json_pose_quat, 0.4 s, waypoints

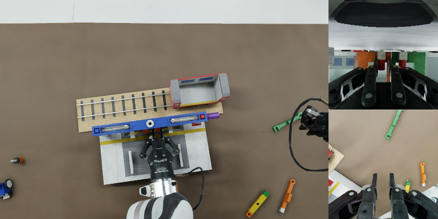R 495 -384 260, -1 0 -100, -64 -77 1, 20. L 497 29 89, 94 12 -31, -13 99 -1, 23. Camera 454 15 873, 15 -1 -99, 0 -100 1
{"right": {"position": [0.495, -0.384, 0.260], "rotation": [0.002, 0.941, -0.339, -0.002], "gripper": 0.020}, "left": {"position": [0.497, 0.029, 0.089], "rotation": [0.587, -0.058, 0.807, 0.034], "gripper": 0.023}}

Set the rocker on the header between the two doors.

{"right": {"position": [0.495, -0.384, 0.259], "rotation": [0.002, 0.941, -0.339, -0.003]}, "left": {"position": [0.496, 0.028, 0.098], "rotation": [0.596, -0.055, 0.801, 0.030]}}
